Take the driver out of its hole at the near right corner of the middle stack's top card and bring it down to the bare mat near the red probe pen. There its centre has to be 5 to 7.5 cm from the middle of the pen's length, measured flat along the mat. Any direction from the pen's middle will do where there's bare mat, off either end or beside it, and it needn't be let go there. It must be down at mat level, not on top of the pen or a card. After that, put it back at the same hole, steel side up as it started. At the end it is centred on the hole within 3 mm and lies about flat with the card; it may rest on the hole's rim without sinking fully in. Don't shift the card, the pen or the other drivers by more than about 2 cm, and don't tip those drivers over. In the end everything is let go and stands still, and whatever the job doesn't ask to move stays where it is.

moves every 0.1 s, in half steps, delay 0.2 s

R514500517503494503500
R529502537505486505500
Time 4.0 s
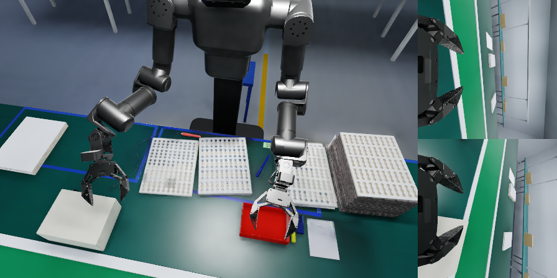C553 R413715334510557419401502489095e445674462 L549716309470526408405502532095e585678451

R541506554508482508500e466502561
R543510562508480510500e460500568
R544512568509478512500
R528512545508486506500
R528512543508486506500
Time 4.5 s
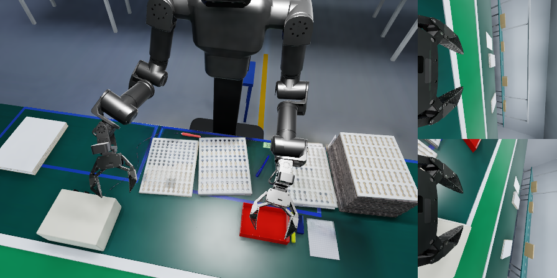C553 R422714346518562423403496474095e440674472 L549716309470526408405502532095e585678451

R538508553508482508500e468490548
R547512563508478508500e466486557
R529512549506484507500
R531514548508484506500
R541512554508480508500
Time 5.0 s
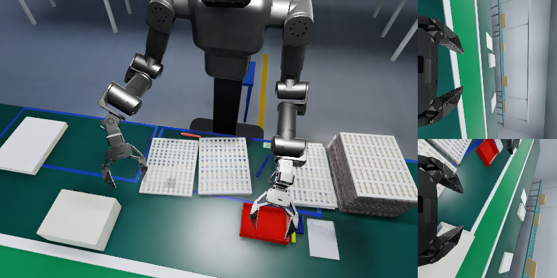C553 R430716357524567430408492461095e435672483 L549716309470526408405502532095e585678451

R547514563508478510500
R533512548508486506500
R533514548508486506500
R539514555508482508500
R547518563508478510500
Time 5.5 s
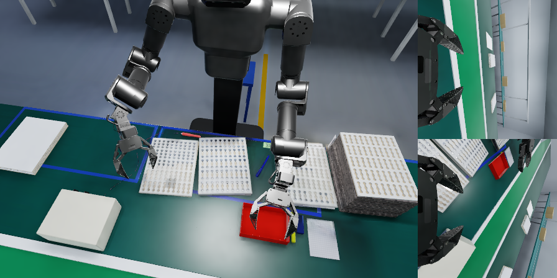C553 R441718370530573439417489446095e431669492 L549716309470526408405502532095e585678451

R533514546506484507500
R535514547508484506500
R539516555508480508500
R547518563508478508500
R533516546508484506500
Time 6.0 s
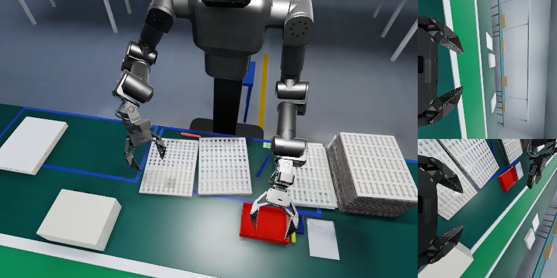C553 R449720381533578447426487434095e428666497 L549716309470526408405502532095e585678451

R535516547508484506500
R538516553508482508500
R547520565510478508500
R533516546507484505500
R533518546506484507493
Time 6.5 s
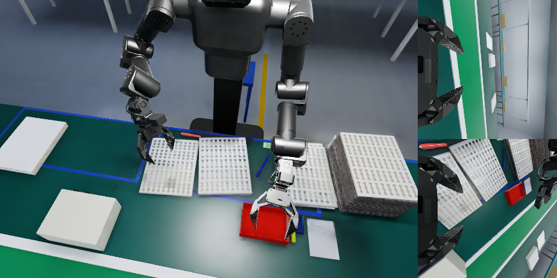C553 R460724394536583458439487422095e423662502 L549716309470526408405502532095e585678451

R539520555506480509493
R549524565510478508494
R531518546508484506500
R532516544507484505495
R536520549506482509500
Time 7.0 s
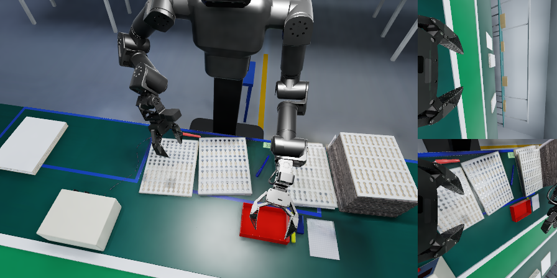C553 R468729406536588468453488413087e420659503 L549716309470526408405502532095e585678451

R546524559508478508500
R534516542507484505500
R531518540506484507495
R535522546506480509495
R546526559510478506500
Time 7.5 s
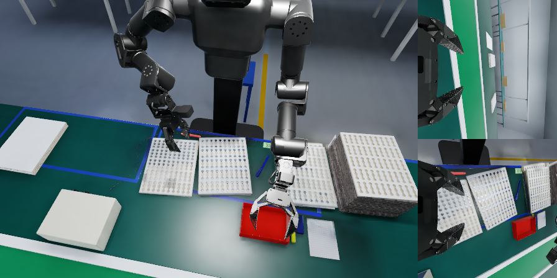C553 R476733416534591477465489407083e418658502 L549716309470526408405502532095e585678451

R529518539505486505500
R529522539506484507495
R533530546506480509500
R543532554508480508500
R533522538507486505500
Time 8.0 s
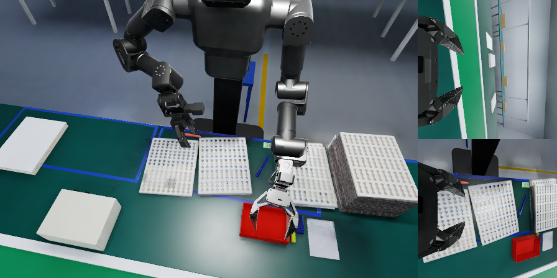C553 R484739428530594488482493402076e418659499 L549716309470526408405502532095e585678451

R529520530505488503500
R522520524503488505500
R525520529505488503500
R521516520503490503500
R516514517503492503500
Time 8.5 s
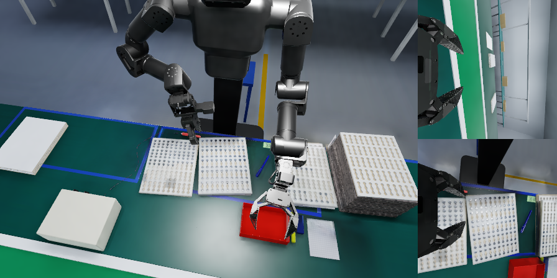C553 R491745436527596496493497400075e421662497 L549716309470526408405502532095e585678451

R512508510
R508506506502496502500
R508508508
R508508508500496502500
R508508510
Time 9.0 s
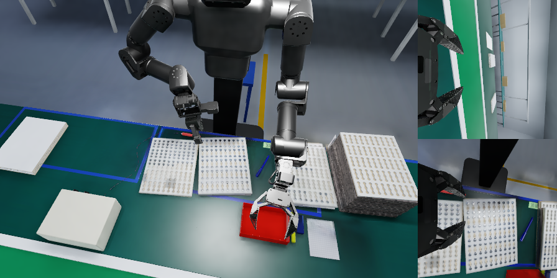C553 R493748440525597499498499400075e423664496 L549716309470526408405502532095e585678451

R510510510502496502500
R508508506
R504502501
hold
hold
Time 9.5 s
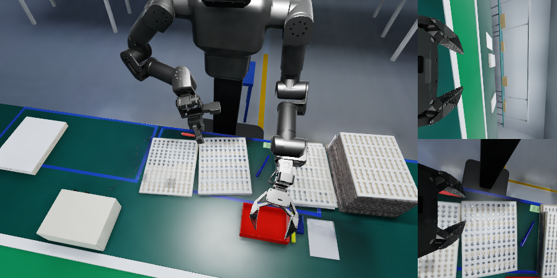C553 R495749441524597500500500400075e424664495 L549716309470526408405502532095e585678451

hold
R500504508500498500483
R497506515500498498483
R492516520500498500470
R490522519500500500478
R493522516502500500486
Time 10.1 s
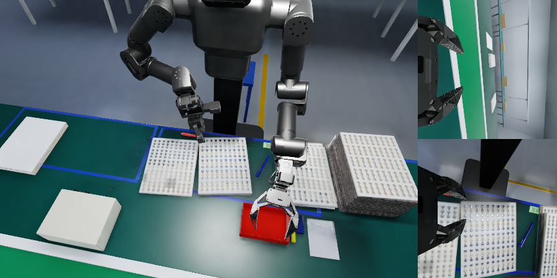C553 R495751443525597500502499400051e423664496 L549716309470526408405502532095e585678451

R492520512502500502478
R495518505500500502482
R497516505500500500487
R501510506500500498495
R499510504
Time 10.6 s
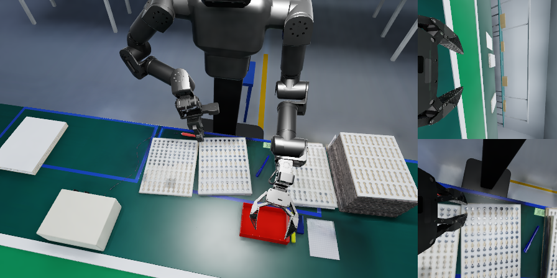C553 R494755444524597500502499400026e423663497 L549716309470526408405502532095e585678451

R499512504
R497512503
R498508502
R500504502
hold
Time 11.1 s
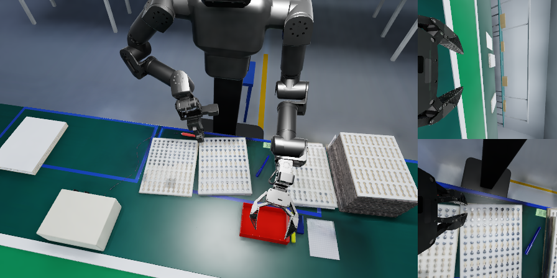C553 R493757445524597500502499400025e423663498 L549716309470526408405502532095e585678451

hold
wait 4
R500500500500500500483
R500500500500500500483
R500500500500500500487
hold
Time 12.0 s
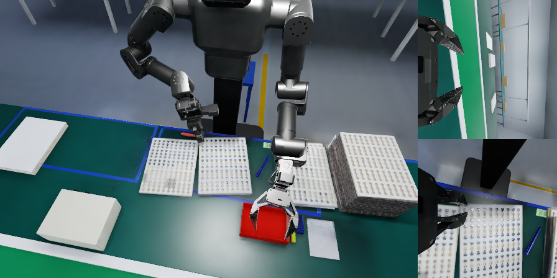C553 R493757445525597500502499400012e423663498 L549716309470526408405502532095e585678451

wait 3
R500496500
R500492500
R500484500
R500476500
R497484503
R497496503
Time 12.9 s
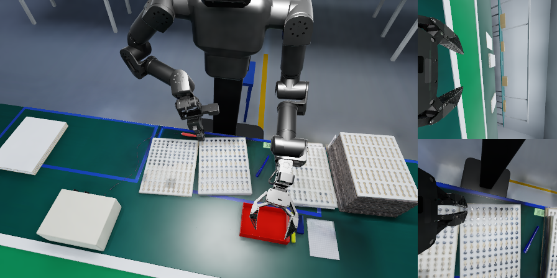C553 R494754445525597500502499400011e423663498 L549716309470526408405502532095e585678451

R497502503
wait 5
R498498517
R499498533
R504502552
R505504558
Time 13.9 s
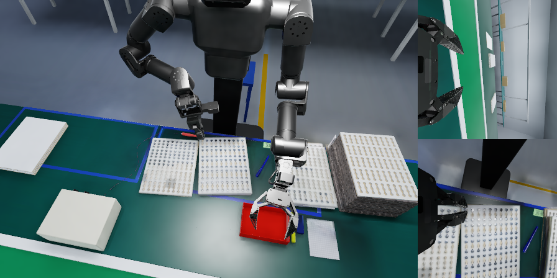C553 R493754447525597499502499400011e422662500 L549716309470526408405502532095e585678451

R504504554
R504514534
R502522518
R502524510
R503520505
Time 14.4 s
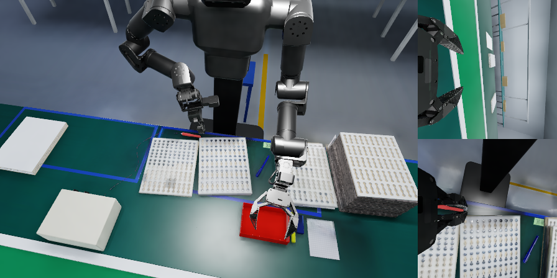C553 R494756457524597500502499400011e421659505 L549716309470526408405502532095e585678451

R504512501
R504510501
R506512499
R504514499
R503510497
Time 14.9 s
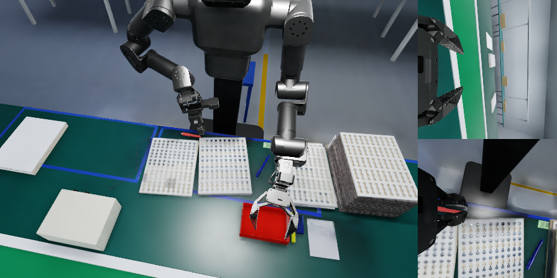C553 R494760458524597500502500400011e422660505 L549716309470526408405502532095e585678451

R503506495
R503506495
R503504495
R503502495
R503502495
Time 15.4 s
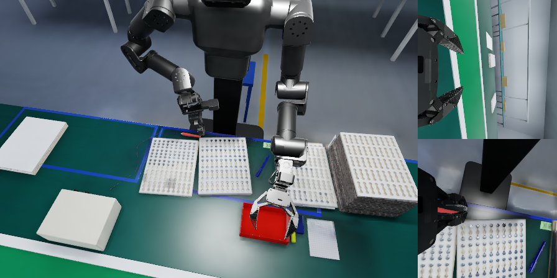C553 R494762458524597500502500400011e423660505 L549716309470526408405502532095e585678451

R503502495
R501502496
R501502496
R501502496
R501502496
R501502496
R501502496
R501502496
R501502496
R501500496
R501488496
R501476496
R502458489
R499448486
R499464469
R499486457
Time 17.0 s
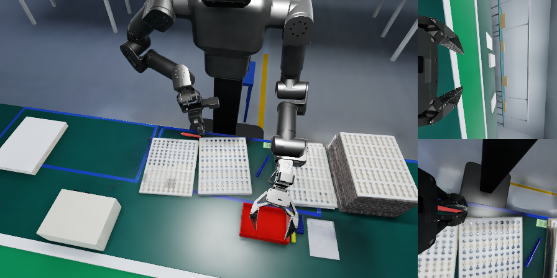C553 R494755457525597500502500400011e422660504 L549716309470526408405502532095e585678451

R498496455
R502496471
R501498479
R502502481
R501502477
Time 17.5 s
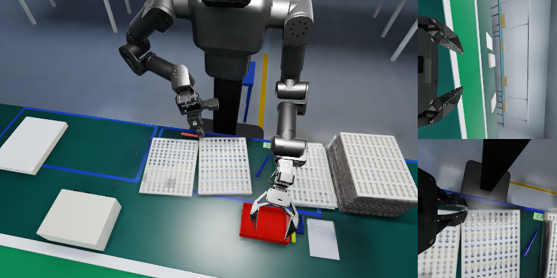C553 R493753450524597500502500400011e422661501 L549716309470526408405502532095e585678451

R501500479
R503500487
R502504489
R502508491
R502506491
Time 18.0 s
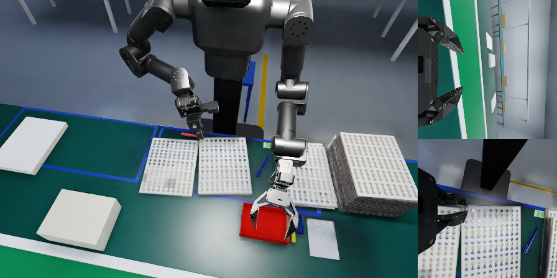C553 R493754446524597500502500400011e423662499 L549716309470526408405502532095e585678451

R503504493
R503502495
R503500497
R503500497
R503500497
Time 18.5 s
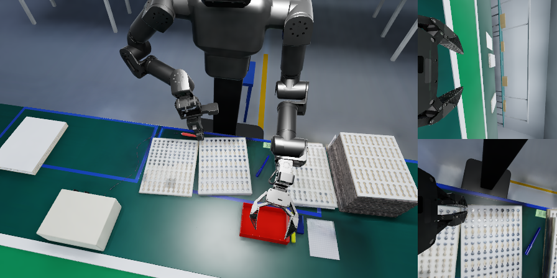C553 R493756446524597500502500400011e423663499 L549716309470526408405502532095e585678451

hold
R503500497
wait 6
R502502498
R502504500
R500504500
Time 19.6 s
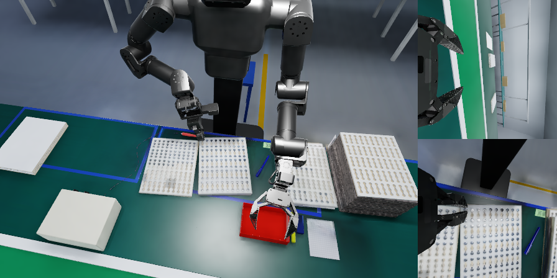C553 R494756445525597500502499400011e423663499 L549716309470526408405502532095e585678451

hold
R500504500
hold
R500502500
hold
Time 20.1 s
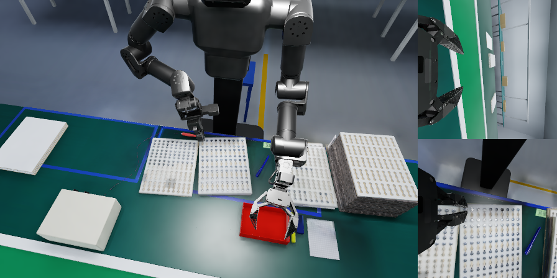C553 R494757445525597500502499400011e424663498 L549716309470526408405502532095e585678451

hold
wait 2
R500500500500500500508
R500500500500500500508
R500500500500500500507
hold
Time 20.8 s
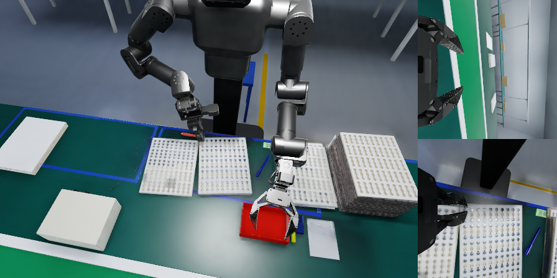C553 R494757445525597500502499400016e424663498 L549716309470526408405502532095e585678451

hold
hold
hold
R498492500500500500506
R498482500500500500506
R492466500500500502530
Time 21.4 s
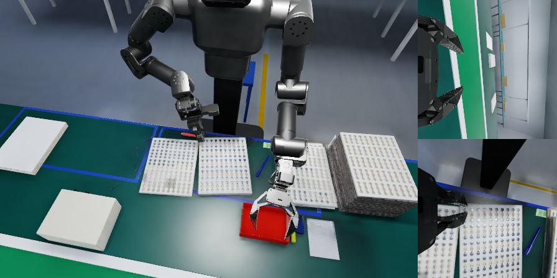C553 R494757445525597500502499400020e423663498 L549716309470526408405502532095e585678451

R484454502500500502527
R477448499500500500520
R469448497500500500507
R469462497
R476474501
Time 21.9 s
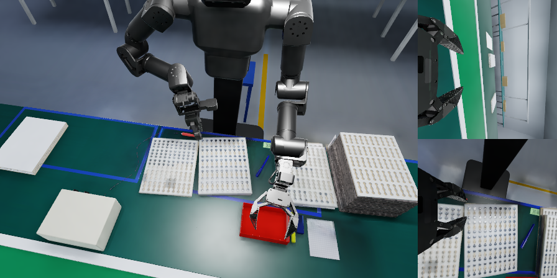C553 R490746443525597499502499400049e419660498 L549716309470526408405502532095e585678451

R485488505
R493496506
R495502507
R497502507
R497500505
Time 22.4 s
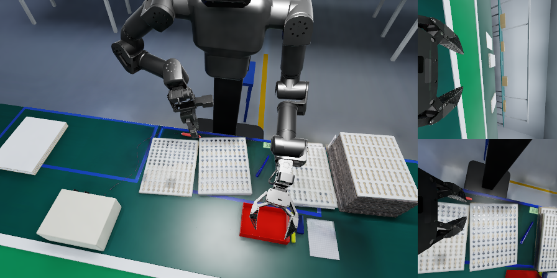C553 R487742443525597499502499400049e416657498 L549716309470526408405502532095e585678451

R497500505
R499500504
hold
hold
hold
hold
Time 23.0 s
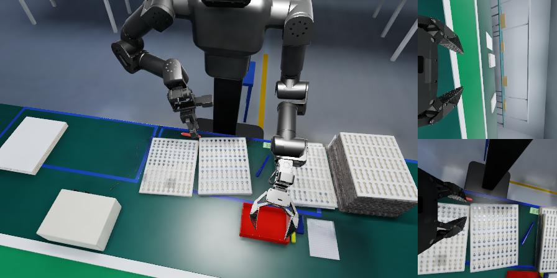C553 R487742443525597500502499400049e416657499 L549716309470526408405502532095e585678451

hold
hold
hold
hold
hold
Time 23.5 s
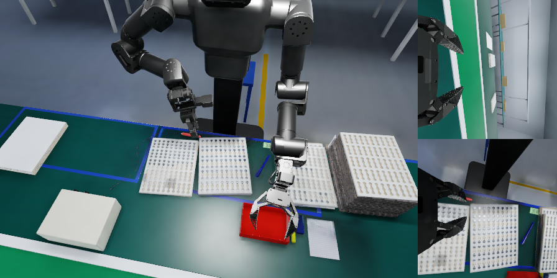C553 R487742444524597500502499400049e416657499 L549716309470526408405502532095e585678451

hold
hold
hold
hold
hold
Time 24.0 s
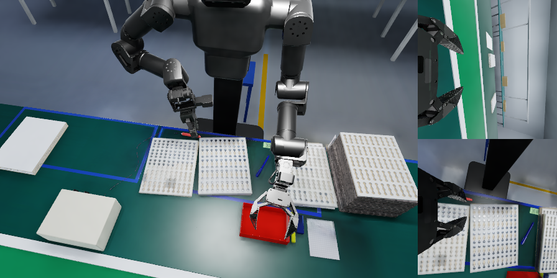C553 R487742444524597500502499400049e416657499 L549716309470526408405502532095e585678451

done
